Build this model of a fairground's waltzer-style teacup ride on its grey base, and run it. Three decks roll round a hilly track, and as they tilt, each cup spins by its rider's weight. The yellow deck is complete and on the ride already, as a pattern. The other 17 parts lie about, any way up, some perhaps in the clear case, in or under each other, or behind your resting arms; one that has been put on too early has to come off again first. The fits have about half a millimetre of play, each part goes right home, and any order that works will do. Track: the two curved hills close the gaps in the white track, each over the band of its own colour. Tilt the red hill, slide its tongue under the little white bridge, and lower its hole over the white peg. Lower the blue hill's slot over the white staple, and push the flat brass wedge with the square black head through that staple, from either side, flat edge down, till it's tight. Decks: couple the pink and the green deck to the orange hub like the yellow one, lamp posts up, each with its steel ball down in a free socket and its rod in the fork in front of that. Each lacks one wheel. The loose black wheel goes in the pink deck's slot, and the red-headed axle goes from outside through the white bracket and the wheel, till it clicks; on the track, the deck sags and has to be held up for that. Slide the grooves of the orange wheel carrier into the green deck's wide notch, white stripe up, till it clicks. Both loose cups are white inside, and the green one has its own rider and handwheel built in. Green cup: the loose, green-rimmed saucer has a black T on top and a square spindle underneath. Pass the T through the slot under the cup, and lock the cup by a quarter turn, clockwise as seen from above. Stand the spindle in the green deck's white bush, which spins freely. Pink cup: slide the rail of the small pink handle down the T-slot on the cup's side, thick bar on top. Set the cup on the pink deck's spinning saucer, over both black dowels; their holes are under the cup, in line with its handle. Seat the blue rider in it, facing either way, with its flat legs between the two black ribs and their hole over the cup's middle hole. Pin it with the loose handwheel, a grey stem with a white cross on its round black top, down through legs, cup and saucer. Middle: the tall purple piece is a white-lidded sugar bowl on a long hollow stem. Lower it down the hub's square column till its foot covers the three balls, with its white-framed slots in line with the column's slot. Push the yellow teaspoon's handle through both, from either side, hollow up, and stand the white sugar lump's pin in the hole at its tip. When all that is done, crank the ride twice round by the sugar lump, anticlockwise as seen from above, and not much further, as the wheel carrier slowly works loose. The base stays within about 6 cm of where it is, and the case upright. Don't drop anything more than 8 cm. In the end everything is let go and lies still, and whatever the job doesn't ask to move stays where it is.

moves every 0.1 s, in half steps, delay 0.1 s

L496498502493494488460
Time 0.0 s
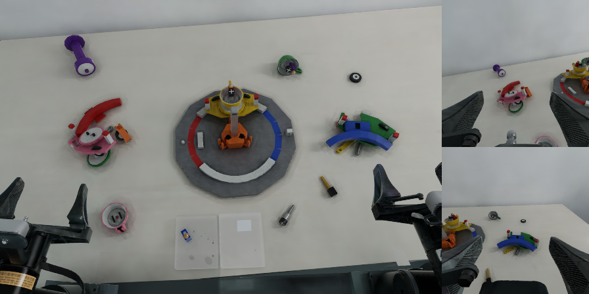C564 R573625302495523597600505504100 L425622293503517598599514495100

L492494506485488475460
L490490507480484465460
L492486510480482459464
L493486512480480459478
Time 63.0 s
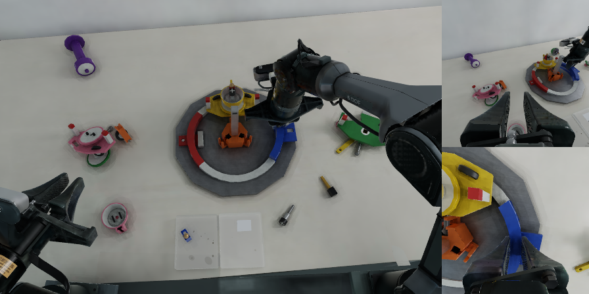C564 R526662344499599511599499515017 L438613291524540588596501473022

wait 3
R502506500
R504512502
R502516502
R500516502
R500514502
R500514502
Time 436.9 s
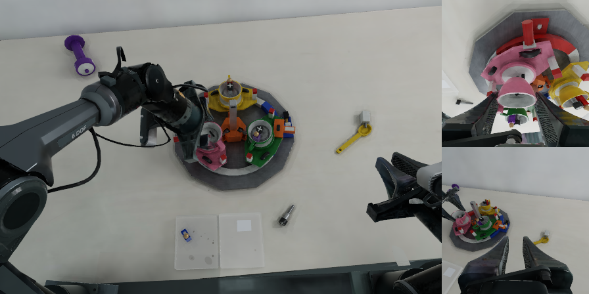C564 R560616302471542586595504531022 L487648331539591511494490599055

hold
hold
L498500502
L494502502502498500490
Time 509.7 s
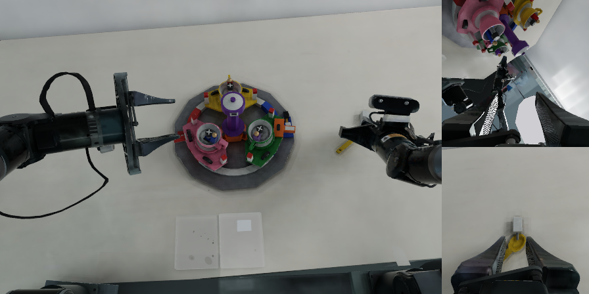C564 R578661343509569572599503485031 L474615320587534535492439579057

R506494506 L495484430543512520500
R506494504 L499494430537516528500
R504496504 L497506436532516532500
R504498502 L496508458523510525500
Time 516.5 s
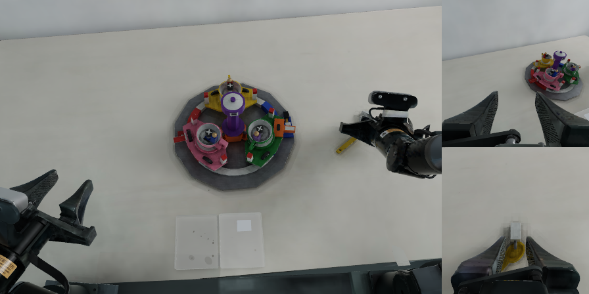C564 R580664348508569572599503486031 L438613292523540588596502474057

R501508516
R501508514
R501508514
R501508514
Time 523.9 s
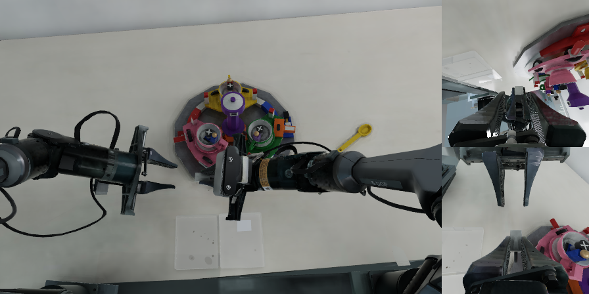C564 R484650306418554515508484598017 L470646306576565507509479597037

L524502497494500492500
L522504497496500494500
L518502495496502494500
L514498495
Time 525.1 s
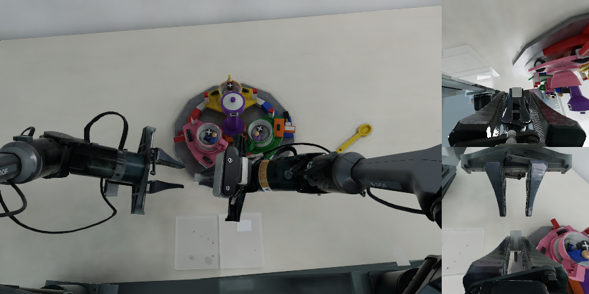C564 R483650306418554515508484598017 L474647307578562506506482598037

hold
hold
hold
L512506503500500502500
L522512503502500504500
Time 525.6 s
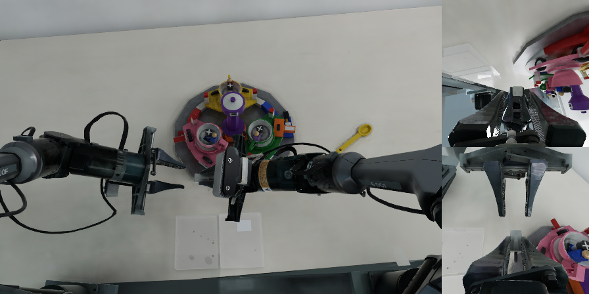C564 R483650306418554515508484598017 L474647306579561506507482598037

L520512507
L516516509
L511518511
L508516508
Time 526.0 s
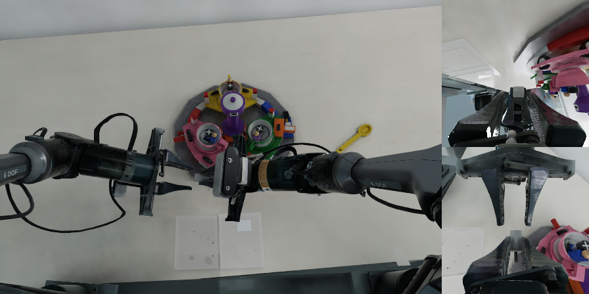C564 R483650306418554515508484598017 L478648306578562505508482598037

L508516508
L508516508
L510518508
L508518508
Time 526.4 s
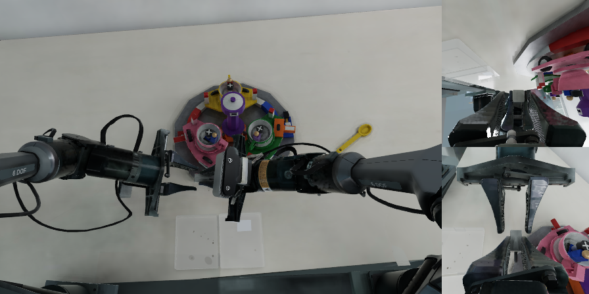C564 R483650306418554515508484598017 L480649306578562505508482598037

L508516508
L504512506
L500508506
L496508506
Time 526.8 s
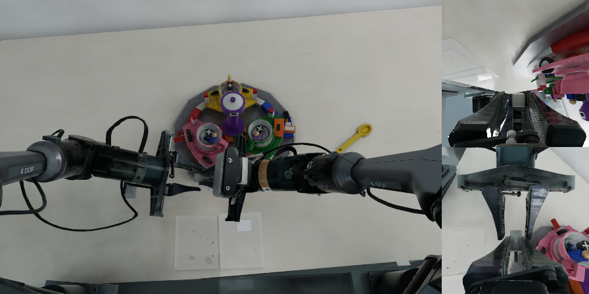C564 R483650306418554515508484598017 L482651307578562505508482598037

L496508506
L496508506
L496508506
L496506504
L498504504
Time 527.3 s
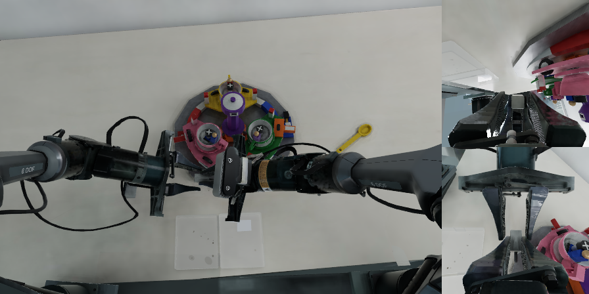C564 R483650306418554515508484598017 L482651307578563506507482598037

hold
hold
hold
L500500500500500500463
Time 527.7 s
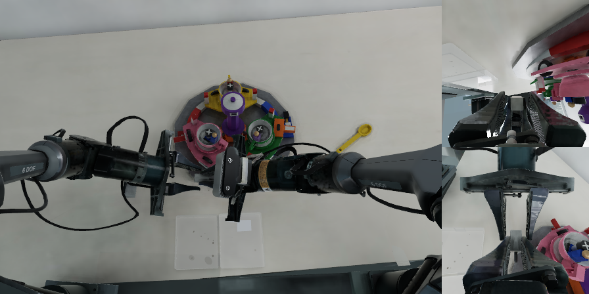C564 R483650306418554515508484598017 L481652307577563506507482598037

L500500500500500500463
L500498500500500500479
L500500500500500500485
L500500500500500500485
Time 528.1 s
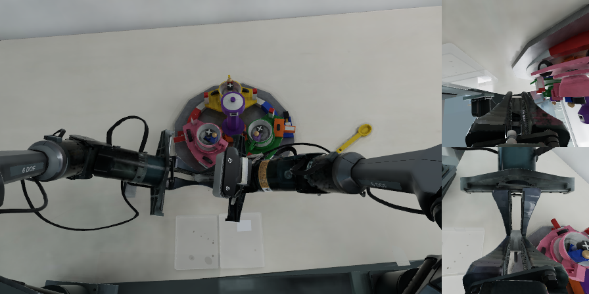C564 R483650306418554515508484598017 L481652307577563506507482598016

L500498500500500500485
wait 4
R500500502500500500517
R500500500500500500517
R500500500500500500513
hold
hold
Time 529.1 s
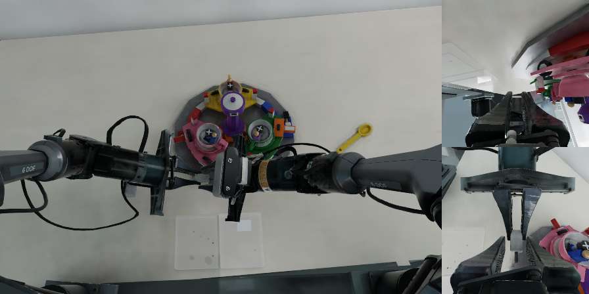C564 R483650306418555515508484598032 L482652307577563506507482598016

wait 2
R510494498
R518488497498498500500
R534476498498500500500
R544462502498504500500
R547442526498518504500
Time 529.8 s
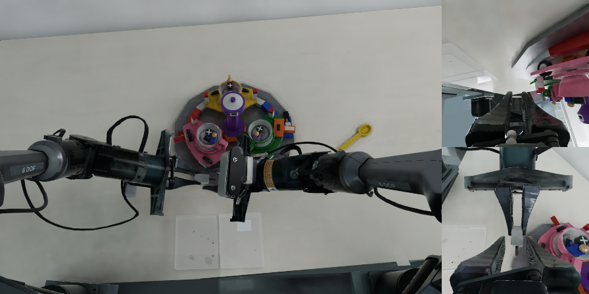C564 R487648305418555515508486599032 L482652307577563506507482598016

R548430550498532506500
R549432567496542508500
R548438574496546506500
R550450577494546506500
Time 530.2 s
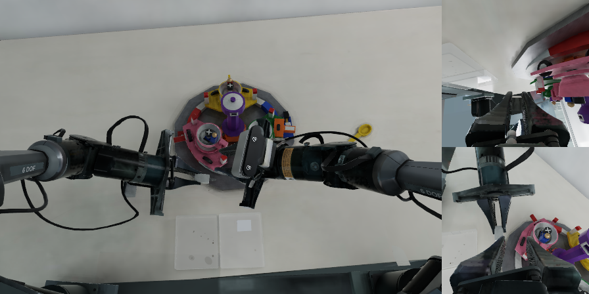C564 R494639312420553527524488596032 L482652307577563506507482598016

R550454581494548504500
R550464581492548504500
R552472581490550502500
R554482577490550502500
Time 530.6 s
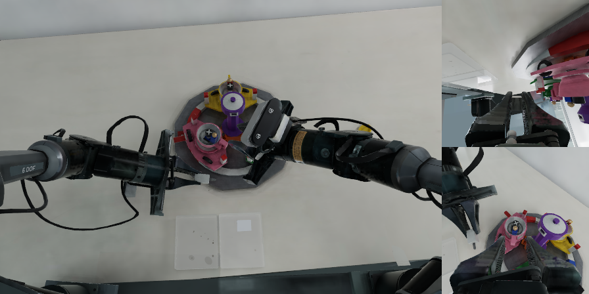C564 R501634324428555543548493588032 L482652307577563506507482598016

R558486573490550500500
R561488569490548500500
R563490565490548500500
R565492561488548501500
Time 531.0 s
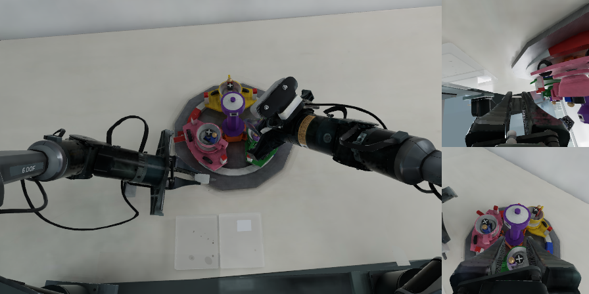C564 R510634335443559557569497573032 L482652307577563506507482598016

R565494557486548501500
R568498551486548501500
R568502545484548501500
R570504540484548501500
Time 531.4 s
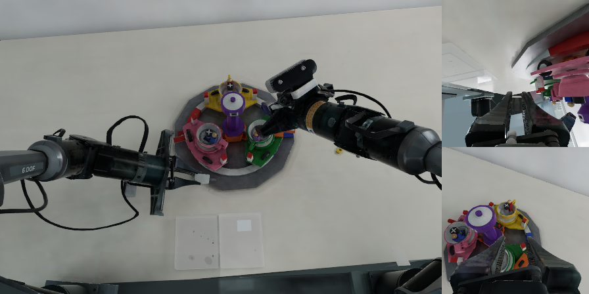C564 R520634343458564565585501553032 L482652307577563506507482598016

R570504536484548499500
R571504532484548501500
R571504528484548501500
R571504522484548503500
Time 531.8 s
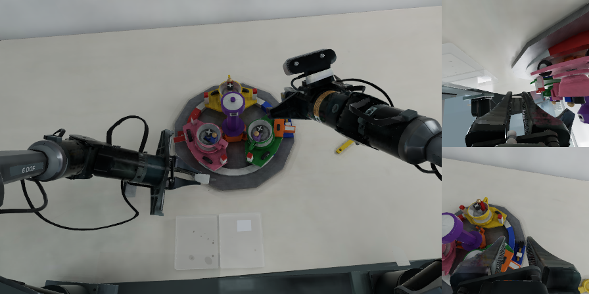C564 R531636348476570567595505530032 L482652307577563506507482598016

R571504516484548503500
R570504511484548503500
R568504507484548501500
R566506501484548501500
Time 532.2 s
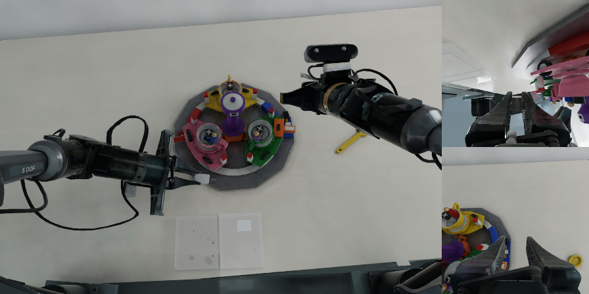C564 R542637350492576564600507504032 L482652307577563506507482598016

R566506497484548503500
R564508493484548503500
R563510491484548503500
R561512487484548503500
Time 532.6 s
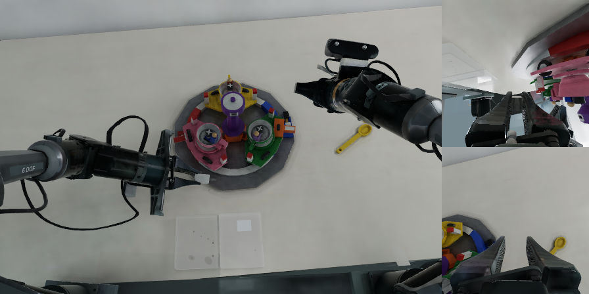C564 R551639349507582557597508478032 L482652307577563506507482598016

R559516485486548501500
R559520483486548501500
R559524481488548501500
R559534481490548500500
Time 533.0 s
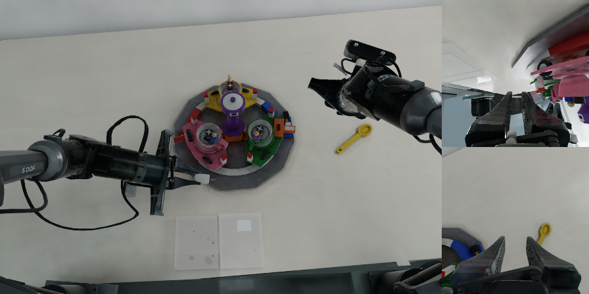C564 R560642346519586547588506454033 L482652307577563506507482598016

R559542483492550498500
R557550485494546498500
R553550485496538496500
R547544486498530494500
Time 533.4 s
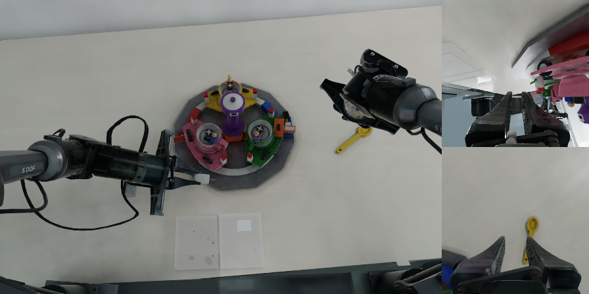C564 R568650344529588537574505432033 L482652307577563506507482598016

R535532490500522494500
R526526497502514496500
R522522501502510496500
R520520503500506498500
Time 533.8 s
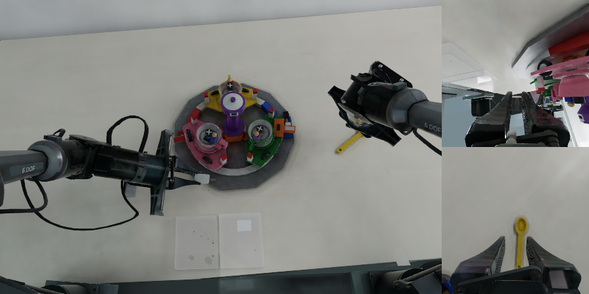C564 R573655342535588532564502424033 L482652307577563506507482598016

R518518503500506498500
R518516503
R518516503
R516516501500504496500
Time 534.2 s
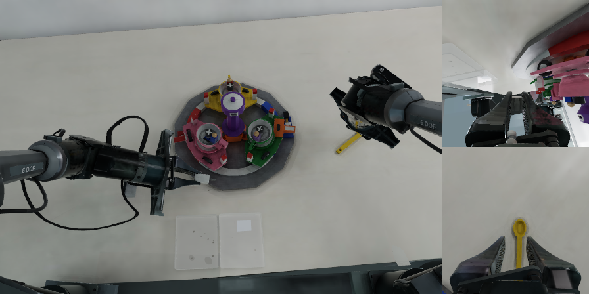C564 R574658342536588532562503422033 L482652307577563506507482598016

R514512501
R512506501
R510502500
R508500500
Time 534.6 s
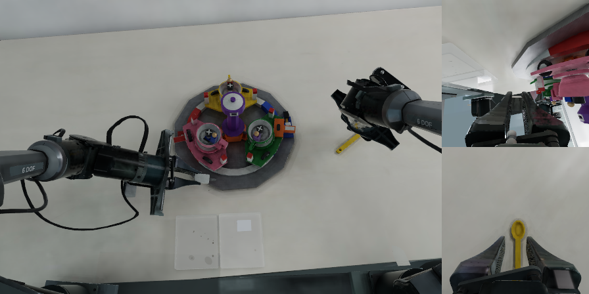C564 R575660342537588531561502421033 L482652307577563506507482598016

R508500500
R508500500
R506502500
hold
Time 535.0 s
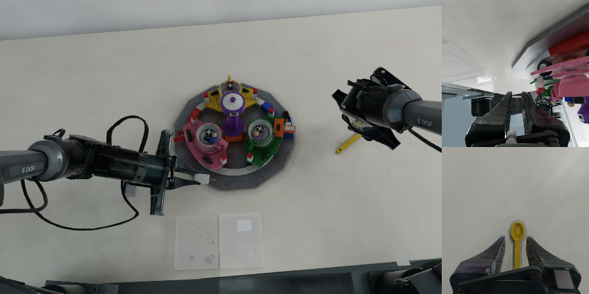C564 R576660342537587531561502421033 L482652307577563506507482598016

hold
hold
hold
R508514504
R516528507500502500500
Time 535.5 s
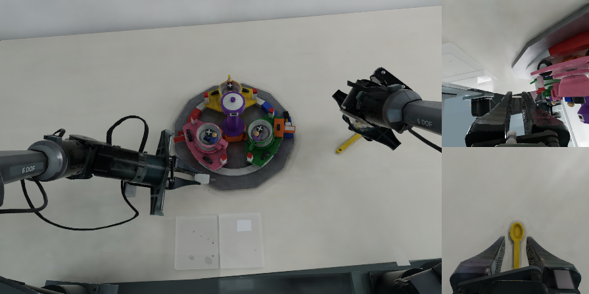C564 R576661342538587531561502421033 L482652307577563506507482598016

R516528507
R512526507
R510522508
R506516508
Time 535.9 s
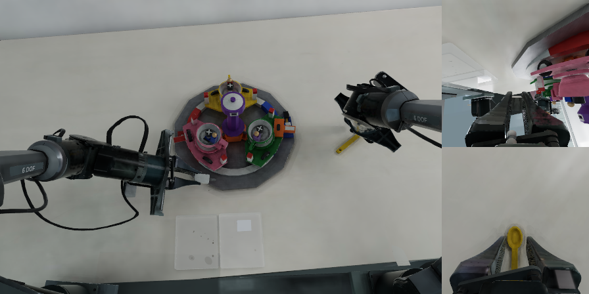C564 R579665343538587531560501420033 L482652307577563506507482598016

R506514508
R506512506
R506514506
R506512506
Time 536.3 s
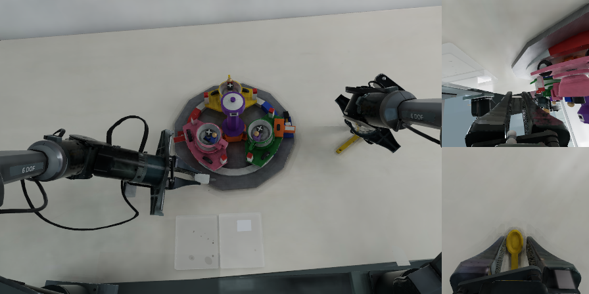C564 R580668344538587531560501420033 L482652307577563506507482598016

R504510506
R504510506
R502506504
R500502504
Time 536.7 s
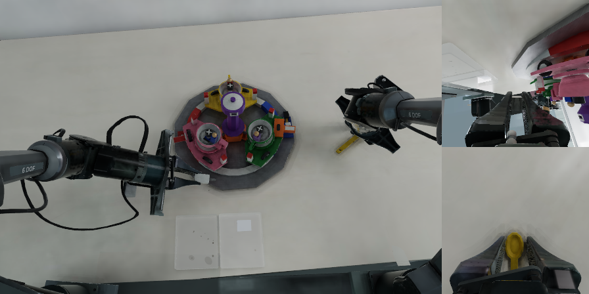C564 R581670345538587530560501420033 L482652307577563506507482598016

R500498504
hold
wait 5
R500498502502500500468
R500498502502500500468
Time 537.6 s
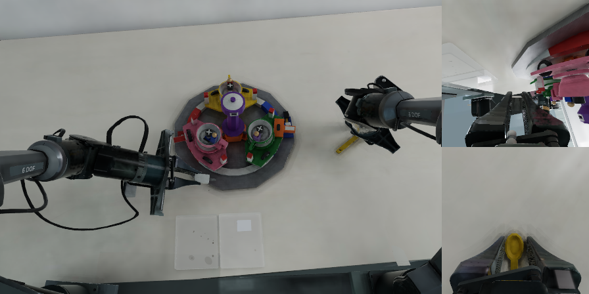C564 R581670345538587530560501420029 L482652307577563506507482598016

R500498502502500500475
R500500500500500500475
R500500500500500500475
hold
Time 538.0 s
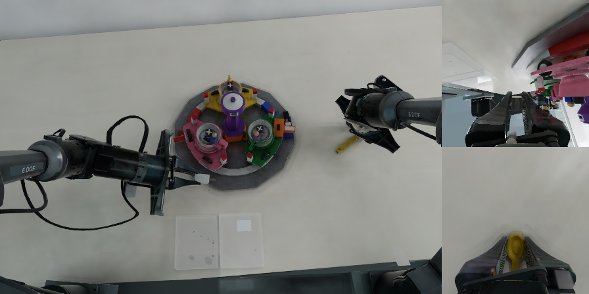C564 R581670345538587531560502420026 L481652307577563506507482598016

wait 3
R500488500 L497488514514506501490
R502476500502500502490 L495474530528514501490
R498454502 L492464540540520502490
R496434506502498500490 L492460546544524502490
R481436525502492498490 L492468540540522502490
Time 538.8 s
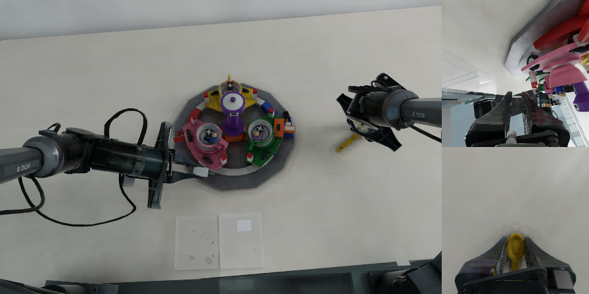C564 R581667345537587532561503421026 L481648311577563509514469594016

R464444542500486496490 L494476534536520502490
R451452554500482496490 L495480530532518504490
R443458555500480498490 L495484530532518504490
R439468551498480496490 L495486530530518503490
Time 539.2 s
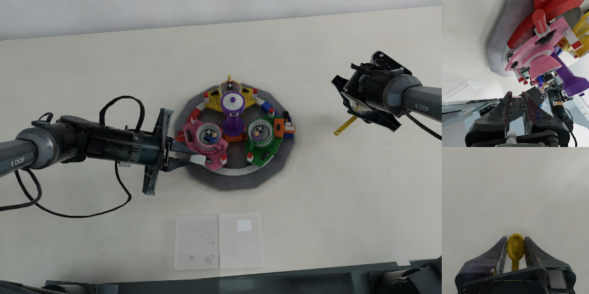C564 R575658354535586536567504426026 L480645317577562513524452584016

R437474549496480496490 L493488530530516501490
R454482532496486498490 L495494520522512501490
R450482530496484498490 L495496520520512501490
R442480531496482498490 L497496524522514503490
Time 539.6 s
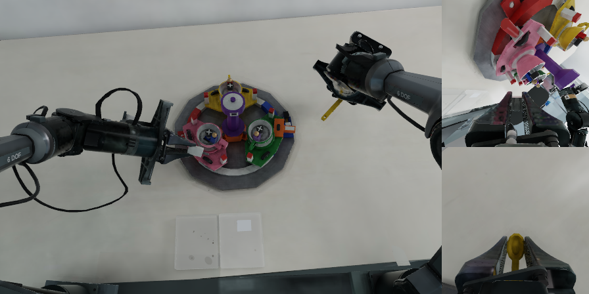C564 R567654362532586540574503433026 L479642320577561516531441574016

R430474539496478498490 L495496530526514503490
R445480527498482498490 L495498522520512503490
R443480523498482500490 L493498522520512503490
R437480525496480500490 L493498524522512503490
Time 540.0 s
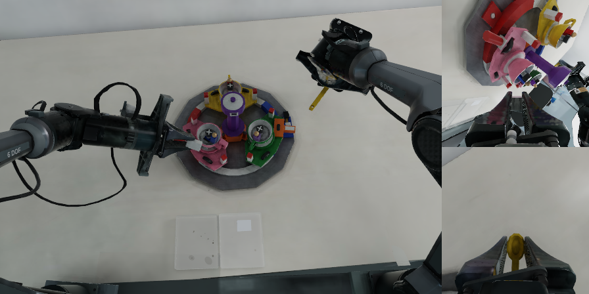C564 R558651368529586543581502442026 L478641324577561519537433564016

R424476530496476498490 L493498528526514503490
R441480521498482500490 L495498520520512503490
R437482517498482500490 L495498522520512503490
R431480517496480500490 L495496524522512503490
